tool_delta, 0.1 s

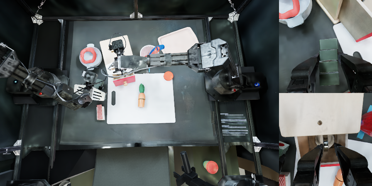R -70 788 302, -5 96 28, 97 -3 26, 24. L -214 840 228, 17 79 59, 96 1 -28, 37. Camera 888, 1 98 22, 100 -1 0

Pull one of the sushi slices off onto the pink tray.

R497515442503494507501 L508556451494500505483
